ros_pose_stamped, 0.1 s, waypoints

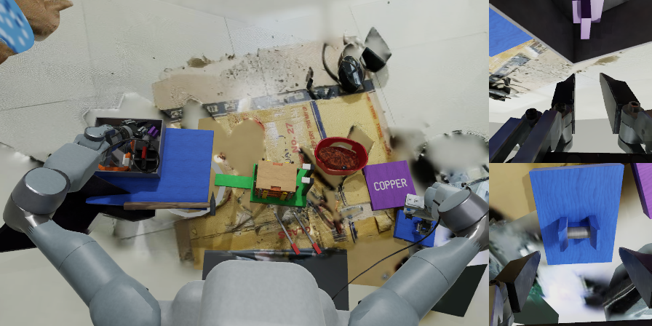R 357 -639 120, -6 -25 -97, 97 -24 0, 73. L 641 399 246, 61 -34 -71, 48 88 0, 22. Camera 71 31 1518, 33 1 -95, 6 -100 1
right_pose: {position: {x: 0.3572, y: -0.6389, z: 0.1199}, orientation: {x: 0.781, y: 0.611, z: -0.101, w: 0.080}}
right_gripper: {position: 0.0728}
left_pose: {position: {x: 0.6406, y: 0.3988, z: 0.2465}, orientation: {x: 0.229, y: 0.896, z: -0.096, w: 0.368}}
left_gripper: {position: 0.0217}

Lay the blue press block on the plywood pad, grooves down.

right_pose: {position: {x: 0.3575, y: -0.6387, z: 0.1002}, orientation: {x: 0.782, y: 0.610, z: -0.101, w: 0.078}}
right_gripper: {position: 0.0717}
left_pose: {position: {x: 0.6405, y: 0.3995, z: 0.2475}, orientation: {x: 0.230, y: 0.895, z: -0.096, w: 0.370}}
